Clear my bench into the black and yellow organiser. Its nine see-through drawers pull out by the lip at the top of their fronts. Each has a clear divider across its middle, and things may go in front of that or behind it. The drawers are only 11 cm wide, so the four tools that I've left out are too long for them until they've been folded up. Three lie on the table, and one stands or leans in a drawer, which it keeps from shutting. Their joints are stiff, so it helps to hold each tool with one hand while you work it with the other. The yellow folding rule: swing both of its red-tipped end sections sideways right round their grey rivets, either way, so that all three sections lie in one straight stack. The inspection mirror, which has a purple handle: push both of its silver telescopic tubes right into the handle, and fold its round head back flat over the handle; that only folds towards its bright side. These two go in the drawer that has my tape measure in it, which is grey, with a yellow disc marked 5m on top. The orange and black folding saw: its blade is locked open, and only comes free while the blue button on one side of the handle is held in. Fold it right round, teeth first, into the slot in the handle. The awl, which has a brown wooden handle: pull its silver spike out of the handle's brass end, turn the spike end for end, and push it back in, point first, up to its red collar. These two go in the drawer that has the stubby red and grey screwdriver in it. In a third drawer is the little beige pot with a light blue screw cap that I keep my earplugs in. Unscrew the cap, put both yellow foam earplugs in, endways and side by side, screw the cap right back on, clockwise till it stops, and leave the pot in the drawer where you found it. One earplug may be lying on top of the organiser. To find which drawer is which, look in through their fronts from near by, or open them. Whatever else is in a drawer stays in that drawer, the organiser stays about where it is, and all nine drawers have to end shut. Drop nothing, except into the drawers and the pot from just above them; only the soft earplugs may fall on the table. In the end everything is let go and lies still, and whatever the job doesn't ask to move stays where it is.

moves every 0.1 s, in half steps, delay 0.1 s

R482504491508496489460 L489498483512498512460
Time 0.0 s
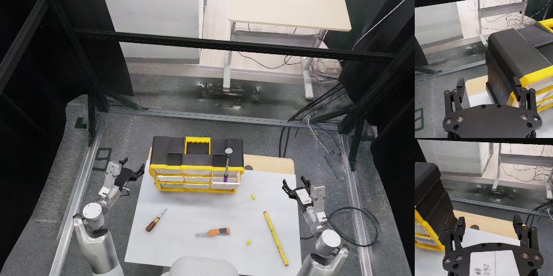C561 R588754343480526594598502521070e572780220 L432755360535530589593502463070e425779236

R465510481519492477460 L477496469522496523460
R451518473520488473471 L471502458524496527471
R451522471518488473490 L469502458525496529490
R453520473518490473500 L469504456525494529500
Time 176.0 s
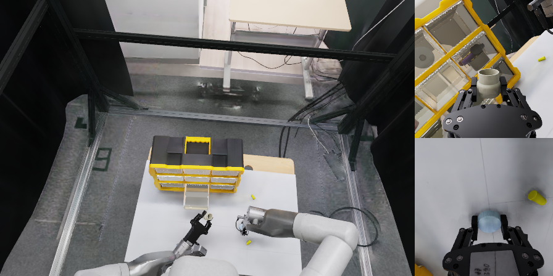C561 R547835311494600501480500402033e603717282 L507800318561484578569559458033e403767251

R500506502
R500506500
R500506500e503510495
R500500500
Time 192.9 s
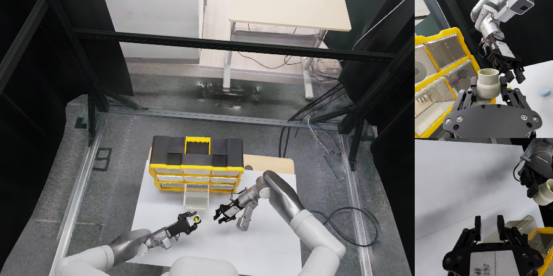C561 R515804313430561462428440534024e601740276 L496792314587469538548543424033e393755261

R526526514527488478500
R527526516529488477500
R533526519529486479500
R540530524527486480500
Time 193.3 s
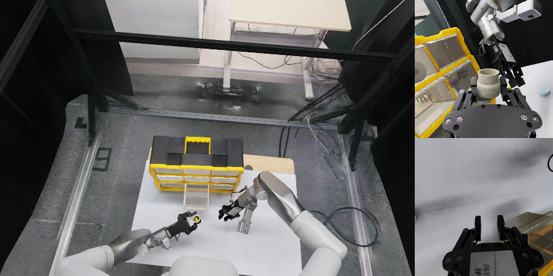C561 R522811317448581473415450513024e602739275 L496792314587469538548543424033e393755261

R549528531524486482500
R552522534522484484500e503490504
R545518531516488487500e503488504
R548518533516490487500
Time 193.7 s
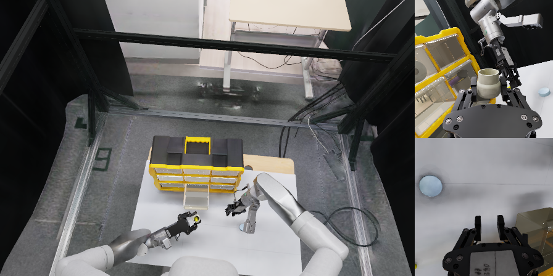C561 R532817323462591482408460496024e603739274 L496792314587469538548543424033e393755261

R555520538520488485500
R546516533516490487500
R545518531515488490500
R552522536518486487500e504488501
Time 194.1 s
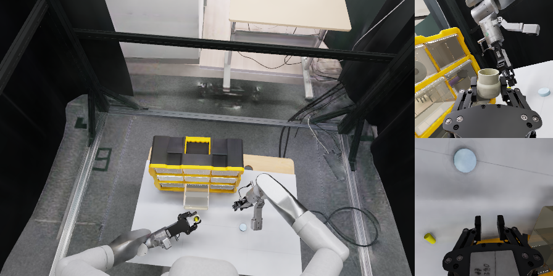C561 R542820330473596492406472483024e603738274 L496792314587469538548543424033e393755261

R543520530516490487500e507480505
R552518532516488485500
R550518535518488485500
R545518529514490488500
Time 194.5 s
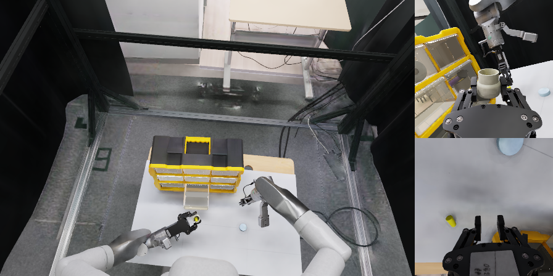C561 R550824337481598501406482472024e604737274 L496792314587469538548543424033e393755261

R525510514507494495500e507472507
R522510511505496495500e508464511
R531506517509494491500
R529508516509494493500
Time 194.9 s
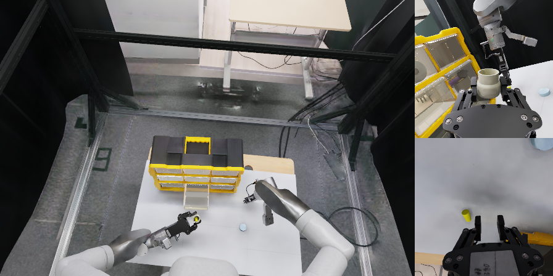C561 R557827342488599508407491465024e605733275 L496792314587469538548543424033e393755261

R520508513507496495500
R516506510505496495500e501478508
R513504508e502472512
R515502508504498497500
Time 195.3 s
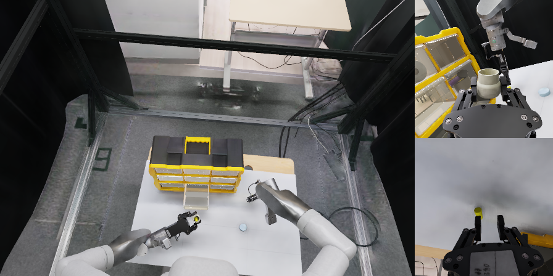C561 R561828344491599513407496462024e605731275 L496792314587469538548543424033e393755261

R511504508504498497500
R511504504504496497500
R509504507504498497500
R507502503e499486506
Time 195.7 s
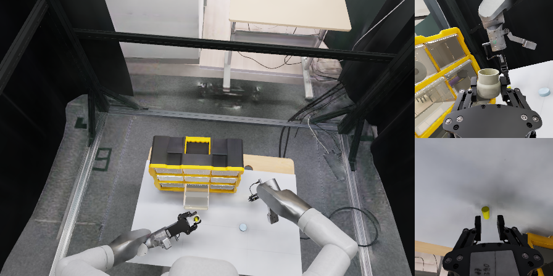C561 R563829346492599515408499461024e606729276 L496792314587469538548543424033e393755261

Re497486509
hold
hold
R496500501
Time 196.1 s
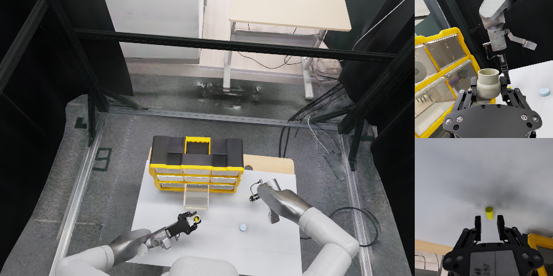C561 R565829346493598516408500461024e606727277 L496792314587469538548543424033e393755261

R496500501
hold
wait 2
R500506500500496500500
R500510498
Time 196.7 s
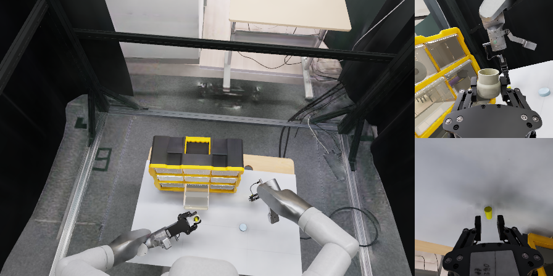C561 R564829346493598516408500460024e605727277 L496792314587469538548543424033e393755261

R502512498500494498500
R501512496500494498500
R501514496500494500500
R501514496e495490509
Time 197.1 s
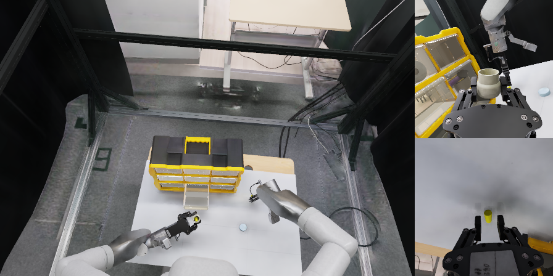C561 R564831346492598516410500456024e605727278 L496792314587469538548543424033e393755261

R504514497e493490509
R502512502
R501510504
R500512500
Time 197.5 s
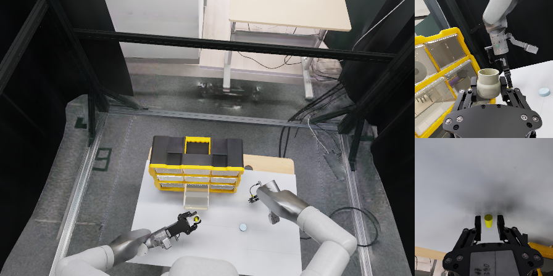C561 R564833346492598516410500456024e604727279 L496792314587469538548543424033e393755261

R500514500
R500512498
R500510498
R502510500
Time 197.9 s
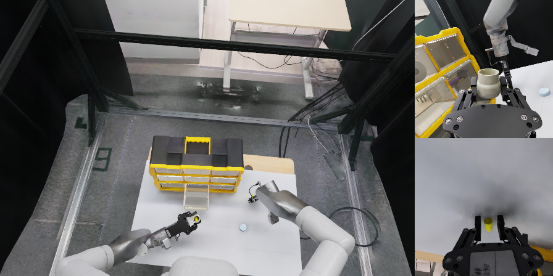C561 R564835346492598516410500456024e603728279 L496792314587469538548543424033e393755261

R500510500
R500508498
R500508498
R500500500
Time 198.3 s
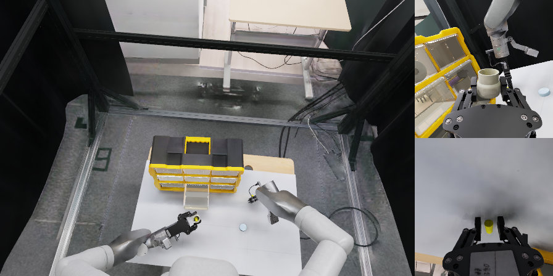C561 R564836346492598516410500456024e602728280 L496792314587469538548543424033e393755261

hold
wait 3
R500500500
R500500500500500500485
R500500500500500500485
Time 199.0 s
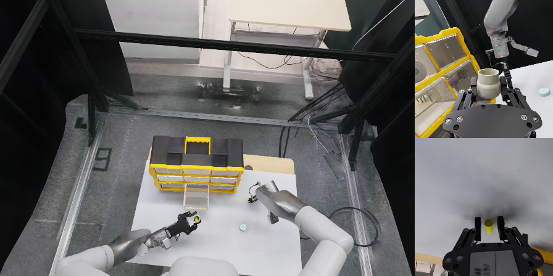C561 R564836346492598516410500456022e602728280 L496792314587469538548543424033e393755261

R500500500500500500489
hold
hold
hold
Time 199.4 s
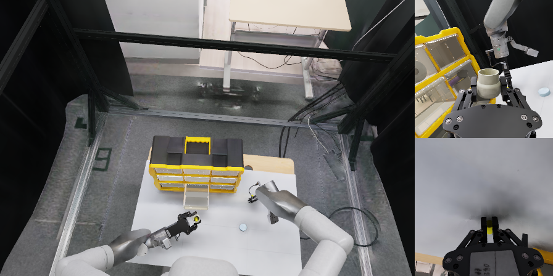C561 R564836346492598515410500456007e603728280 L496792314587469538548543424033e393755261

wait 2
R500464500
R500430500
R501444508
R501478508
hold
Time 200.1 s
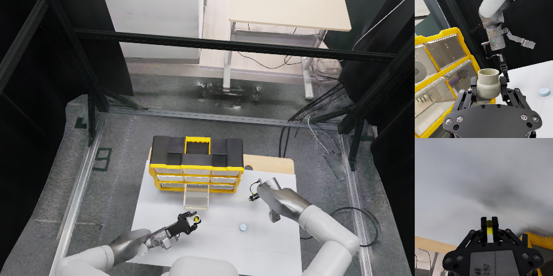C561 R564828346492598515411500455007e605724279 L496792314587469538548543424033e393755261

hold
R481486485490506504500 L499500496
R459472468479512509500 L499502492502502500490
R451468473481510509500 L498502490
R453468473481508509500 L499502494502500502490
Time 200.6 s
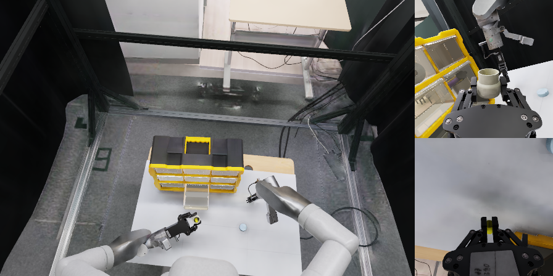C561 R559825342489599506408492461007e604723279 L496792312588468537548544424033e393755261

R450466465477510510500e483468521 L499502492
R456468475483510509500e481462523 L499500492
R464468477483508505500 L499502492502500500490
R456468466477510508500 L499502492
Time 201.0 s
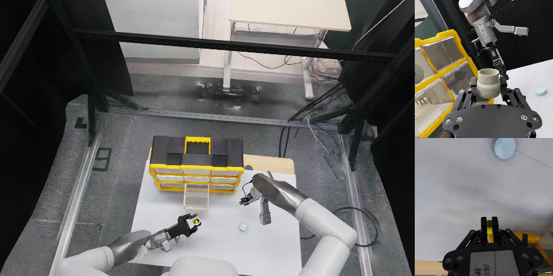C561 R549819335482598492407480470007e601719283 L496793311588469536547545424033e393755260

R458470474481510507500 L499502492502498500490
R461472474483510505500 L499502492
R456468466479510507500e475462520 L499502492502500500490e501498506
R459472472481508507500e475462520 L499500492e501496508
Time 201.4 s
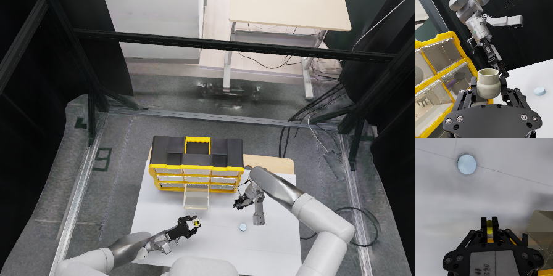C561 R539812327475594479406470481007e598715286 L496793309588468536548546425033e393755260

R461472474481510505500 L501504492504500501490
R457468468477512508500 L500504490
R463472471481510507500 L499504492
R463474473481510505500 L499502492502500500490
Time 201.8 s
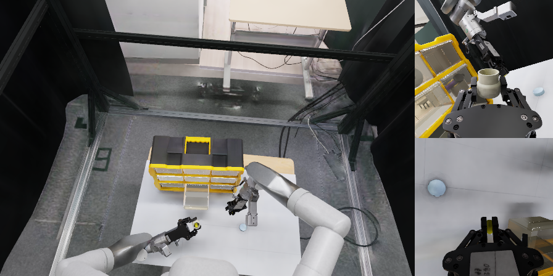C561 R530806320466588466408462494007e593709289 L496793308588467535547548426033e393755260

R456470466477510508500 L499500492
R461474472481508507500 L499502494
R463474471481510505500 L499502492502500502490
R454470465479512507500 L499502492
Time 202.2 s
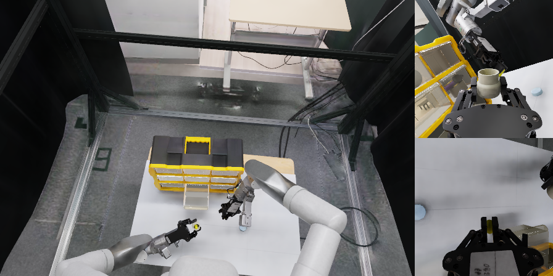C561 R521800314458579456410457507007e589706291 L496794306588467534547549427033e393756259

R461474468481508505500e496504503 L499502492502498500490e499496508
R460474466479508505500e502514500 L499502492504498499490e502496510
R450468465477512510500 L502502488
R457472468481510509500 L501502492
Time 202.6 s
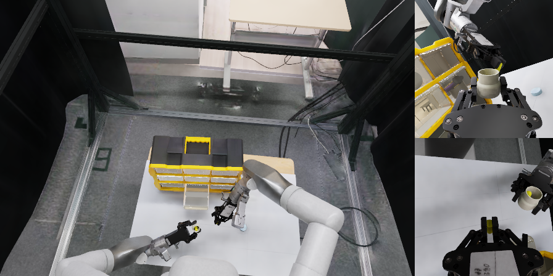C561 R512793307450569448414454521007e588706292 L496794304588466534548551428033e393755260

R458474466479508507500 L499502492502500502490
R456472464479510507500e508522497 L498504490
R461476468481508507500e515530494 L498504490
R475482480487506508500 L499502494
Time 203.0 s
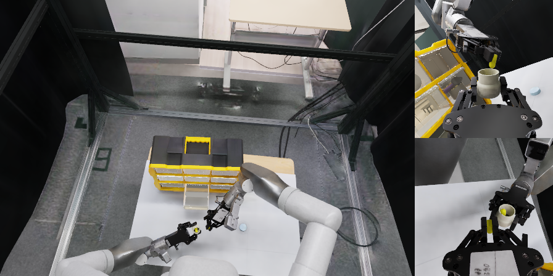C561 R503788300443559442418454533007e587707293 L496794303588466533547552429033e393755260

R479488485490506504500 L499500496502500500490
R479486483490506504500 L499500496
R479486483490504504500e509520495 L499502496
R482488489490504504500e511524494 Le502496512
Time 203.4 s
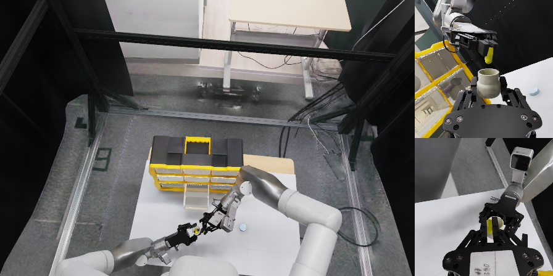C561 R499785297439553440421453539007e588709292 L496794302588466533547553429033e393756260

R484490490493504505500 Le500496512
R489492492494504503500 L500500498
R491492493494504503500 L500500498
R491492493494504503500
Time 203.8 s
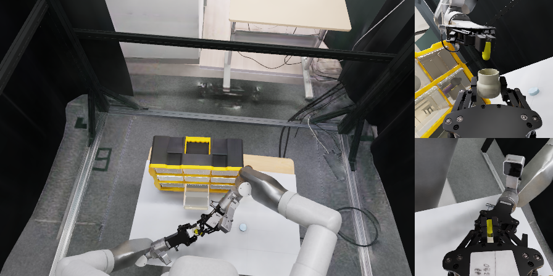C561 R496783295437548439423454544007e590712291 L496794302588466533547553429033e393755261

R491494493 L499500496
R489494494496502501500e507516495 L499500496
R493496497e507516495
R498498498
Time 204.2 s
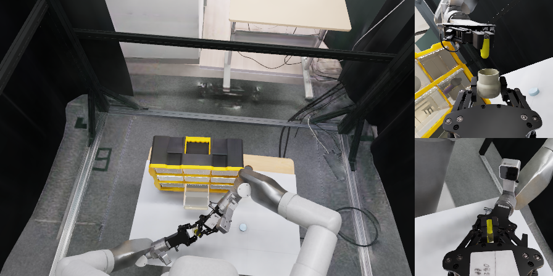C561 R494782293436546439424455546007e590714291 L496794301588466533547553429033e393755261

hold
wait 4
R494512503503506493500
R491526507508510487500
R493522507505506491500
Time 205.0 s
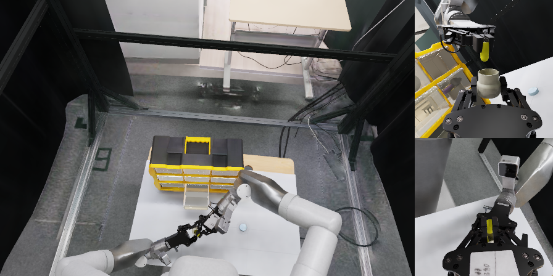C561 R494783294435547440424456548007e591715291 L496794301588466533547553429033e393755261

R497516509
R496510511
R496504511
R496506511
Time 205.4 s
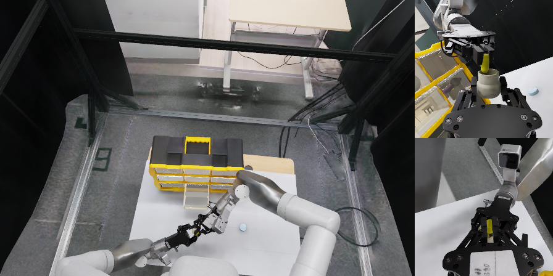C561 R492786296435551443424458549007e590715291 L496794301588466533547553429033e393755261

R497514509
R497510505500500500513
R498504502502500500513
R500502500502498500509
